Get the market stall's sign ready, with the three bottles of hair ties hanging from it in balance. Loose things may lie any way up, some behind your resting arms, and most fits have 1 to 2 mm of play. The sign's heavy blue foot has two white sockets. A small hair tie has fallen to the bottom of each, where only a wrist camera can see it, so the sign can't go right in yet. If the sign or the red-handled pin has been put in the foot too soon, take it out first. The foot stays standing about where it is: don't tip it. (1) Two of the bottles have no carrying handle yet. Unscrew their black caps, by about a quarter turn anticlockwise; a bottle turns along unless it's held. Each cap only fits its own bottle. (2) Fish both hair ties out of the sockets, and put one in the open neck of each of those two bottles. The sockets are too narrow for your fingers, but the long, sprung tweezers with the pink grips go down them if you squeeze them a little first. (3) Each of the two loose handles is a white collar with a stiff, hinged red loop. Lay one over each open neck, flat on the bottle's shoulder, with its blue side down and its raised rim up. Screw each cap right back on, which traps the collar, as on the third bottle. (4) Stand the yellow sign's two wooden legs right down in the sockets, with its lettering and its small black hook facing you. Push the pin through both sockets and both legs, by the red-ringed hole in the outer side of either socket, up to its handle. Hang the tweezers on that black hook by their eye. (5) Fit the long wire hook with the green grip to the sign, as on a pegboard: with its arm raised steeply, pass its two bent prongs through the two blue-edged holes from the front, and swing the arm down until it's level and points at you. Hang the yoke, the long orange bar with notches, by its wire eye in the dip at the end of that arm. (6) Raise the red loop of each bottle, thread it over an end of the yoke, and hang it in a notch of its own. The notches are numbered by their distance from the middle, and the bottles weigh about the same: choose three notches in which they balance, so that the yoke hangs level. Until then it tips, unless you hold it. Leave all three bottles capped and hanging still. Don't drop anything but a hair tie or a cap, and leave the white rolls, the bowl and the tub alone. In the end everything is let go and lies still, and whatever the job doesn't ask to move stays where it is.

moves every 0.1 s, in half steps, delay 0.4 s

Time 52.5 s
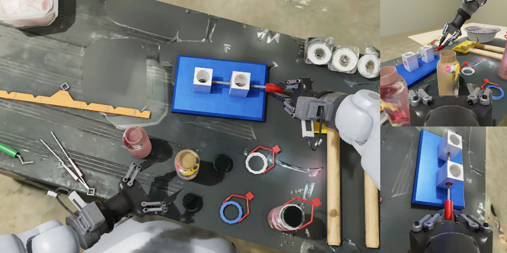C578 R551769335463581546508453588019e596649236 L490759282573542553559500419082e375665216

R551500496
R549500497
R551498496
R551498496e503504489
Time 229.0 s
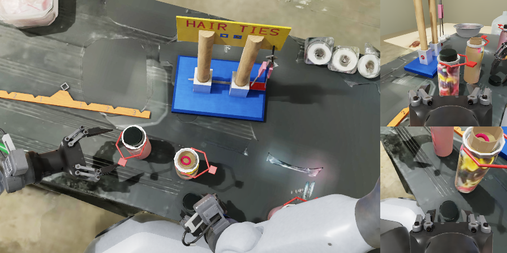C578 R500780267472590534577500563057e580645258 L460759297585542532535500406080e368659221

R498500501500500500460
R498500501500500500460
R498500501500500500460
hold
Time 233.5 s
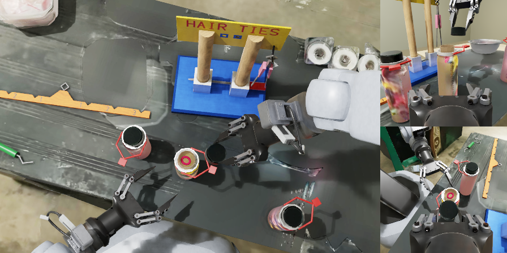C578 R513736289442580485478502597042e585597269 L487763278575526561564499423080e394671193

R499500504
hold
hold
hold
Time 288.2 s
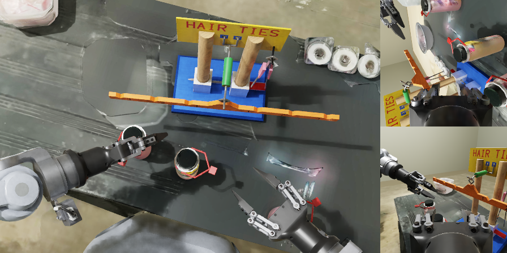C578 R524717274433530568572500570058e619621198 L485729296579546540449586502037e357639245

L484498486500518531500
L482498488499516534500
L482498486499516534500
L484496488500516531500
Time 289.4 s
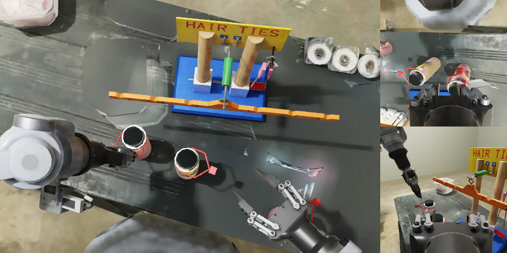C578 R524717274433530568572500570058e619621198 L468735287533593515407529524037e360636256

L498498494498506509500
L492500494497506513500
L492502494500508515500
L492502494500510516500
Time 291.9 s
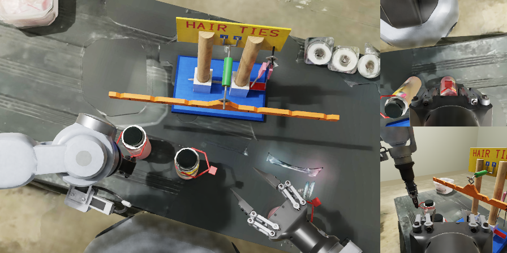C578 R524717274433530568572500570058e619621198 L463747286506599511407501537031e373648267

L501502496500502500486
L501502496500502500486
hold
hold
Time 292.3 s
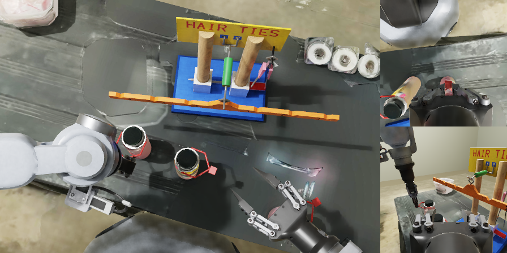C578 R524717274433530568572500570058e619621198 L463747286506599511407501536015e373648267

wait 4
L507490496490486503490
L513482496480472503490
L521474509480466503490
L517472516483466505490
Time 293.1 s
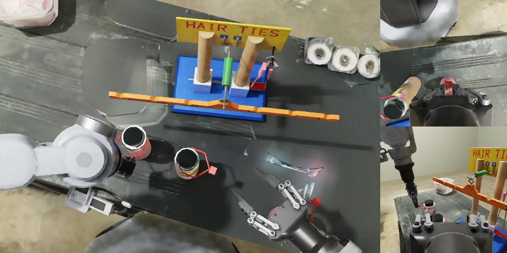C578 R524717274433530568572500570058e619621198 L463747286506599512407501537015e374648267

L517470518482468503490e522490535
L512470520482468503490e515478539
L501468525484468502490
L497468519481468499490
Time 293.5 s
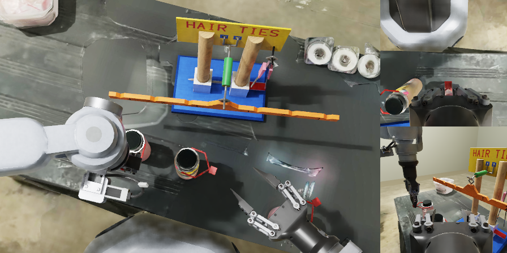C578 R524717274433530568572500570058e619621198 L466745282502600498402502519015e377650269

L492466523481466499490
L491466527483464498490e486456523
L492468525482466497490e479448522
L485470529482468497490
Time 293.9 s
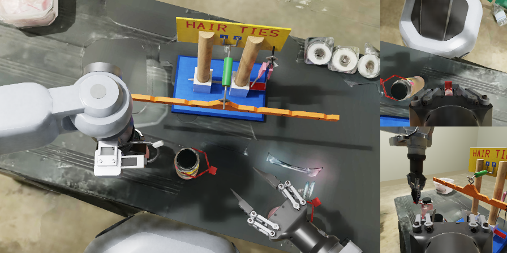C578 R524717274433530568572500570058e619621198 L468740283502599484400502498015e380649274

L486474525482466495490
L487474527483466492490
L486476525483466492490e471464491
L486478523483466490490e471462491
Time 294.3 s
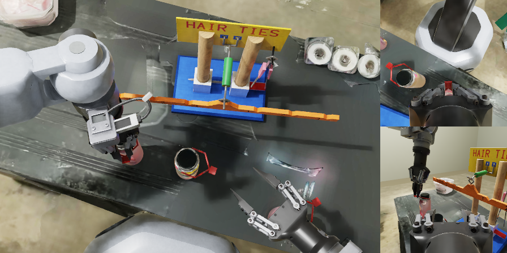C578 R524717274433530568572500570058e619621198 L467733285511594469404502471015e377641277

L480480526485466490490
L478482525485466490490
L480482524484466488490
L478484525484466486490
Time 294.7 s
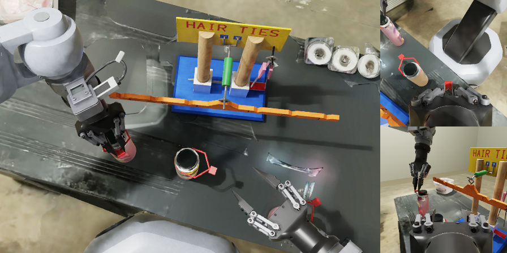C578 R524717274433530568572500570058e619621198 L465728287526588460414502449015e371636274

L475484523486466485490
L473486522488466485490
L472484520489468484490
L470486521489466484490
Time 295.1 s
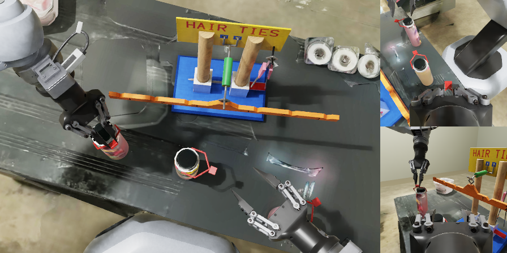C578 R524717274433530568572500570058e619621198 L462724291544579457429501430015e365631270

L470486521489466482490
L467486517489468482490
L467488515493468481490
L465488516495466481490
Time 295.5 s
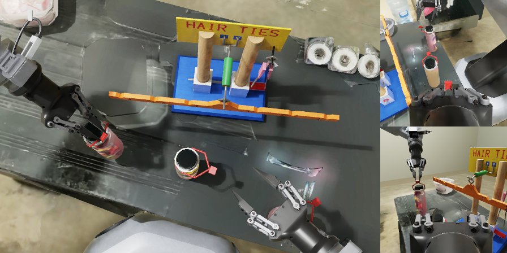C578 R524717274433530568572500570058e619621198 L458721294560570462445501417015e359626264

L464490512493466481490
L463492510493468481490
L477494535494476487490
L486496556496486493490
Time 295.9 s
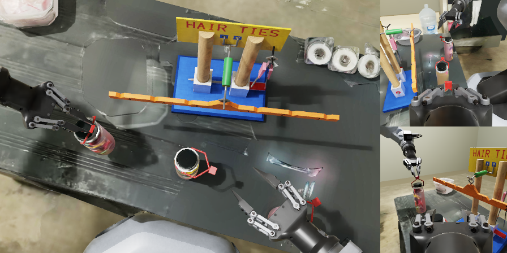C578 R524717274433530568572500570058e619621198 L453717297579556476470502405015e354620257

L499490563500490492490
L509492554503494495490
L517494539
L522492533
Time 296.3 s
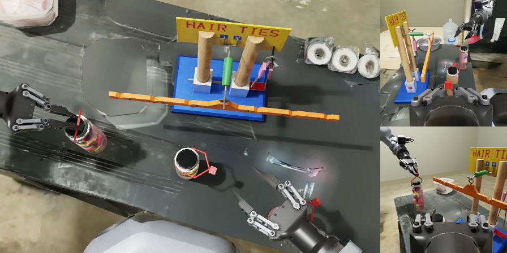C578 R524717274433530568572500570058e619621198 L447716302589545490489499401015e352617254

L516492529
L513492523
L512492520
L512494520
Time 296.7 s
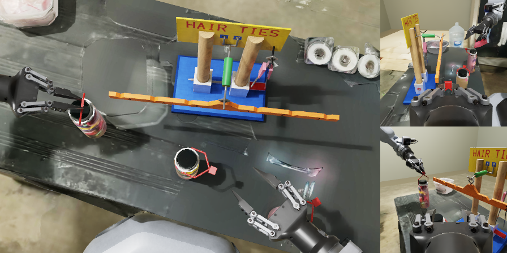C578 R524717274433530568572500570058e619621198 L449716310590543493493499400015e354622256

L512494520e506518500
L510492520e506518500
L506494515502502499490
L503496510
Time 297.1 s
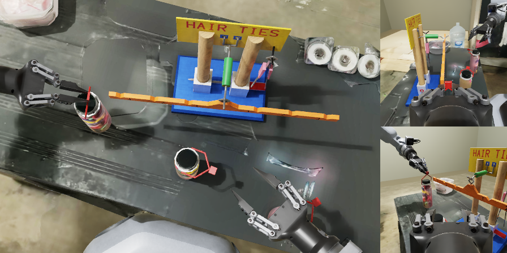C578 R524717274433530568572500570058e619621198 L452716313590543493493499400015e355624257

L503494510
L500492508
L500492508
L500492508
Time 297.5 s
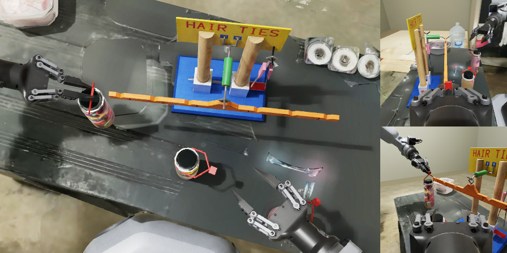C578 R524717274433530568572500570058e619621198 L453716315590543492492499400015e356627257

L500492508
L502492508
L502494506
L501496504
L501496504
L501496504
L501496504
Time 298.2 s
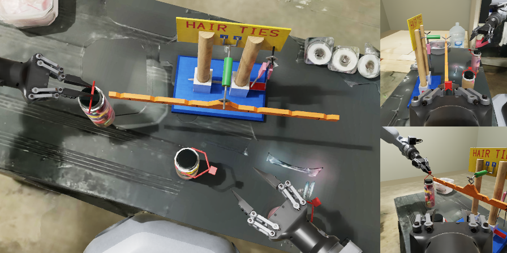C578 R524717274433530568572500570058e619621198 L453715315590543492491500400015e357627258

L501496504
hold
hold
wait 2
L512502499499500498490
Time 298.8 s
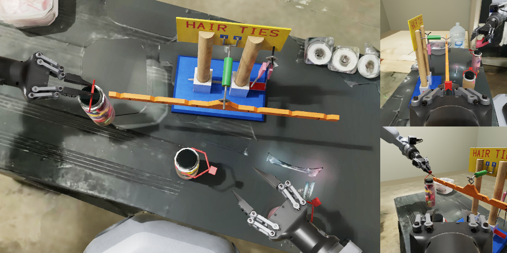C578 R524717274433530568572500570058e619621198 L453715316590543492491500400015e357627258

L526502497497500497490
L536502496
L537500498
L538500496
L536500494
L529500494
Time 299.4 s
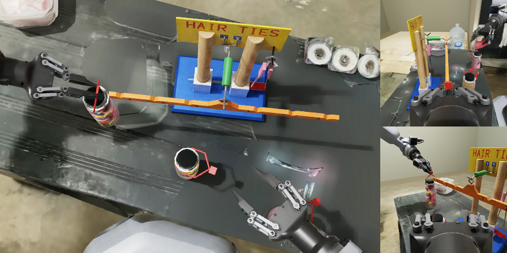C578 R524717274433530568572500570058e619621198 L456715316591542492491499400015e357628258

L521500494
L517502495
L512508497
L506514498
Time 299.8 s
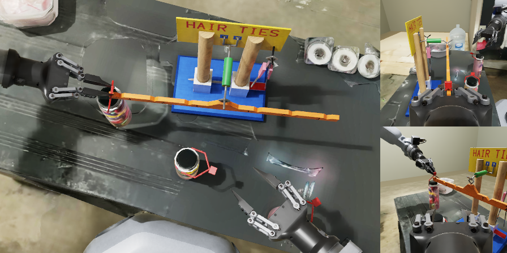C578 R524717274433530568572500570058e619621198 L463715316591541492492499400015e359630259

L500514500
L498514499
L499516498
L499514498
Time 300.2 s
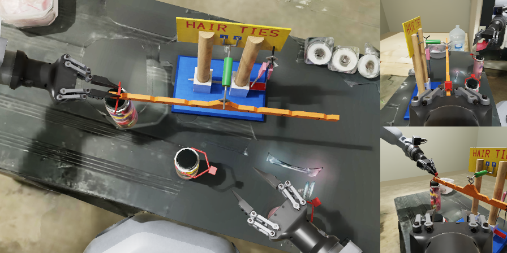C578 R524717274433530568572500570058e619621198 L466715315591541492491499400015e359632260

L499510498
L497508497
L499506496
L499506496
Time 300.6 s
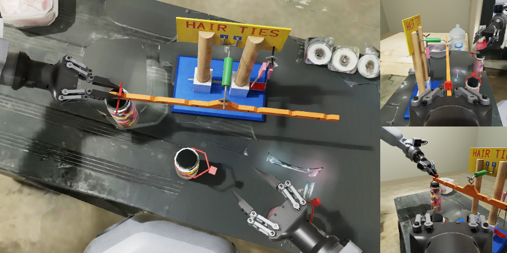C578 R524717274433530568572500570058e619621198 L466717315591541492491499400015e360633260

L499506496
L499506496
L499506496
L499504498
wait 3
R516506498500488492500
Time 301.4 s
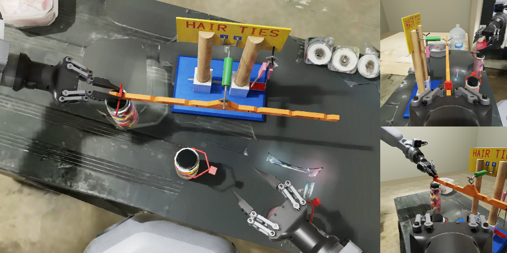C578 R524717274433530568572500570058e619620198 L466718315591541492491499400015e360633260

R532514495497474482500
R551518503498472478500
R549516503500472477500
R548516501500470477495
R546514502498470478495
R549516503498472478494
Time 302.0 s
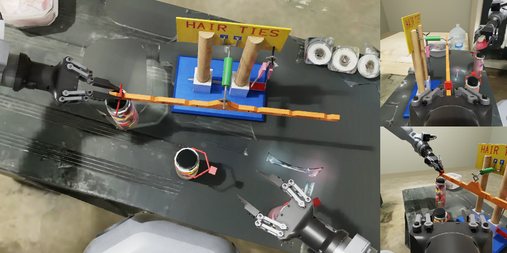C578 R527719272428536559562497578058e619617197 L466718315591541492491499400015e360633260

R547516504500472479500
R547516504500470479500
R545516504498470478500
R547514506498470478500
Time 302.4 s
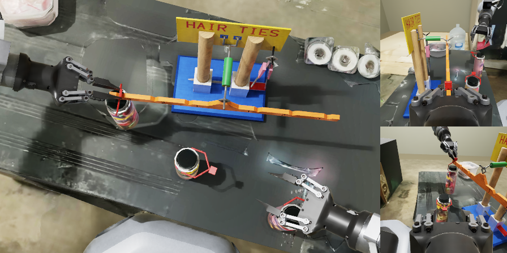C578 R535722271423549541541490591054e620613197 L466718315591541492491499400015e360633260

R545514504499470480500
R545516504500472479494e498504521
R544516502499470480494e498504521
R544516500499470480494
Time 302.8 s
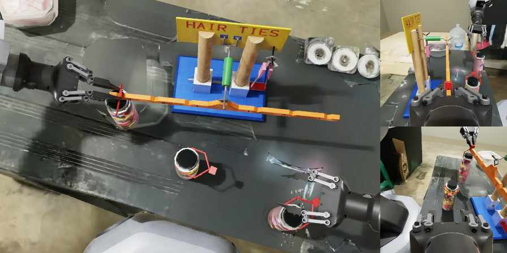C578 R543726270424561522518487598052e620611200 L466718315591541492491499400015e360633260

R542516503498470478500
R542514503499470480500
R542514503499470480500
R541514499499474480500
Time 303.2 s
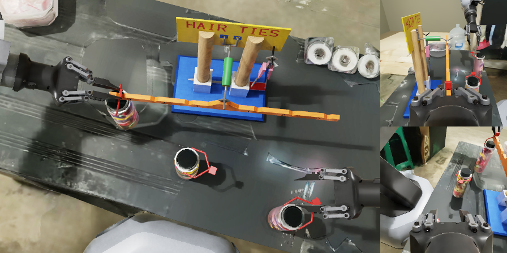C578 R552730268431572504493488599047e620611206 L466718315591541492491499400015e360633260

R533512499500478484500
R527510499499482488500
R516506500498490494500
R513504501498492494494
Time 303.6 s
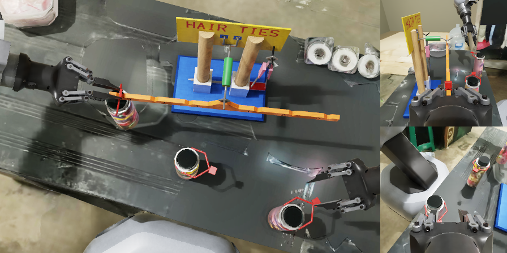C578 R560733268443582489470492595045e619611213 L466718315591541492491499400015e360633260

R515506496498490492494
R515504500500488492500
R516506500500490492500
R515506500500490494500
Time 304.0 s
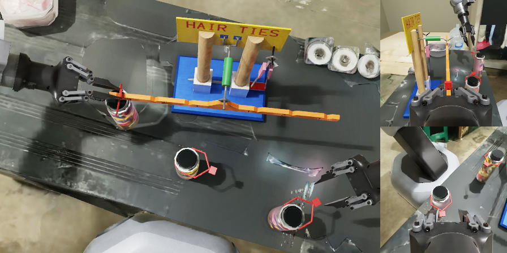C578 R564734268451585483460495592045e618611217 L466718315591541492491499400015e360633260

R514506498498490494500
R508502498499494496500
hold
hold
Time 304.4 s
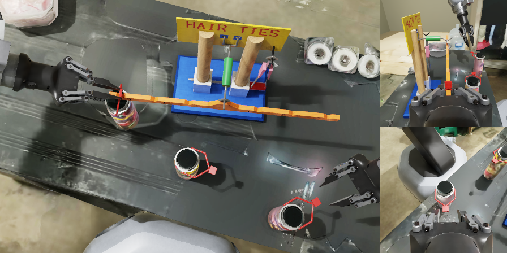C578 R568736267458588478452498588039e618611219 L466718315591541492491499400015e360633260

hold
R495516495500500500492
R490530492500500500492
R488534487498500501494
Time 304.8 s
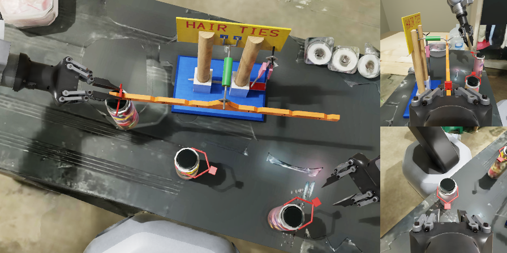C578 R569736267460589477449500586039e617611221 L466718315591541492491499400015e360633260

R493528489
R494524493
R495520495
R495516495
R496514495
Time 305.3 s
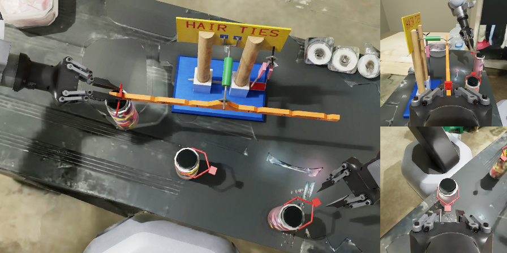C578 R567741266460589477449500586032e617613222 L466718315591541492491499400015e360633260

R496514495
R496516495
R497512497
R499506498499500498469
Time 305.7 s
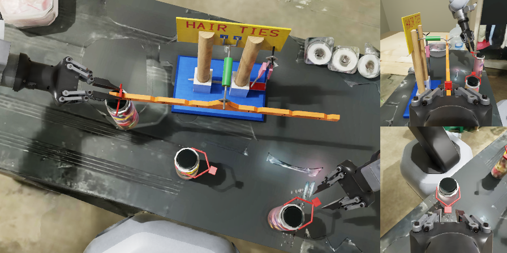C578 R565744265460589477449500586031e616615223 L466718315591541492491499400015e360633260

R500502500499500498469
R498500499500500500481
R498500499500500500486
R500500500500500500486
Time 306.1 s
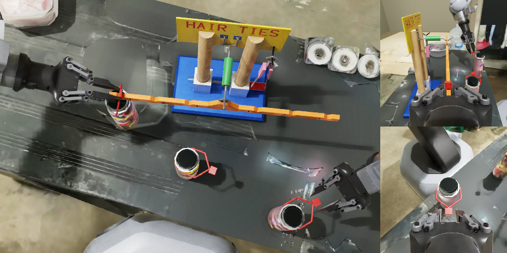C578 R565747264460589477449500586026e616616224 L466718315591541492491499400015e360633260

R500500500500500500486
hold
hold
hold
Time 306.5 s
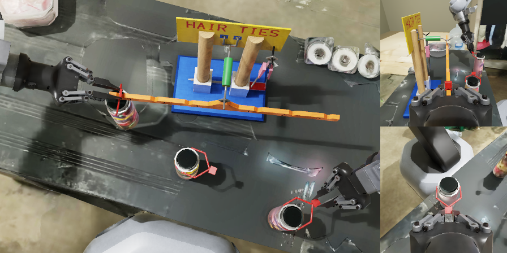C578 R565747264461589477449500586015e616615224 L466718315591541492491499400015e360633260

hold
R495488504506488492490
R492476508514476482490
R487468512517472479490
R484464511517472481490
R492462517518472483490
R500462521518472483490
R509462526520472482490
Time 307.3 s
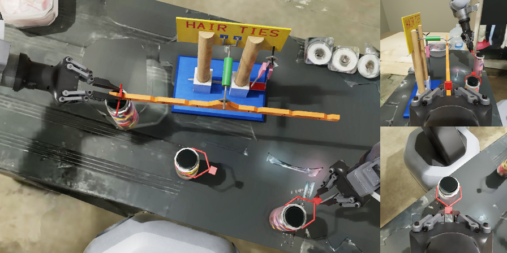C578 R565744266472594479440500580015e616613224 L466718315591541492491499400015e360633260

R511460526520472484490
R513462525523472485490
R511466524523472485490
R510470520523472487490
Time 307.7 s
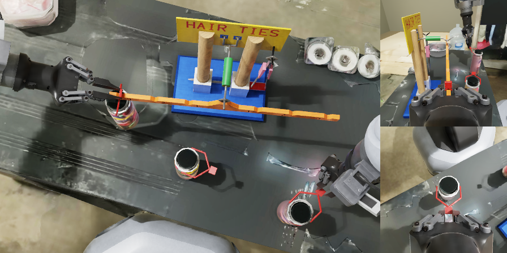C578 R566737270489599488425500567015e617608223 L466718315591541492491499400015e360633260

R512470522523472487490
R513474517524474489490
R511476518525472491490
R514478513523472494490
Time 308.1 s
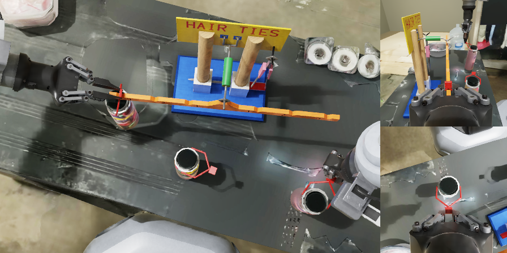C578 R570730276502600504413500550015e618605219 L466718315591541492491499400015e360633260

R516478512525472493490
R520480511526474495490
R517482508524474497490
R522484511526474497490
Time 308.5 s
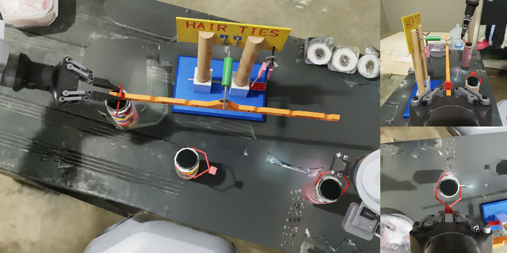C578 R573725281508597524405500531015e620602210 L466718315591541492491499400015e360633260

R523484508526474497490
R527486507525476499490
R529486509525476501490
R536488509525474501490
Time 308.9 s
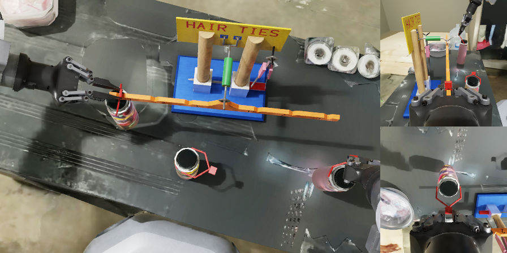C578 R577721285504590544400500510015e621601196 L466718315591541492491499400015e360633260

R537492506523474502490
R531496508517470502490
R524498510511466501490
R517498518504466499490
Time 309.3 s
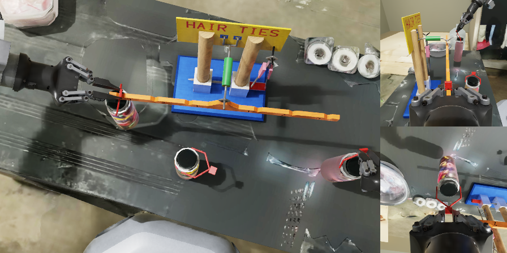C578 R581717287493579561401499489015e619601181 L466718315591541492491499400015e360633260

R515498523501464498490
R507496525501462498490
R511498524501464498490
R507496525502464499490
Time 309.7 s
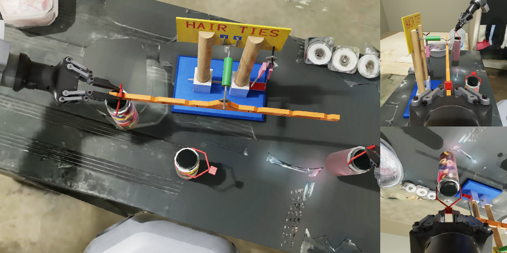C578 R584716288475572565406499465015e618600176 L466718315591541492491499400015e360633260

R507496525502462499490
R509498525501462498490
R511498524501464498490
R508498523501464498490
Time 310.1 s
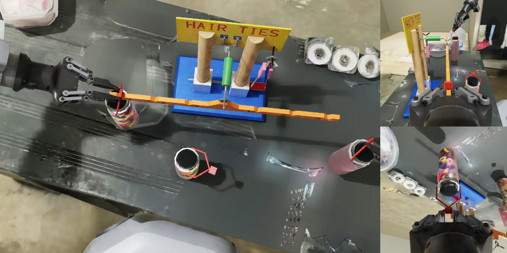C578 R583716292457571556420499440015e620600184 L466718315591541492491499400015e360633260

R508500523501462498490
R504500524501462498490
R506500523501464498490
R504500522499462498490e485504587
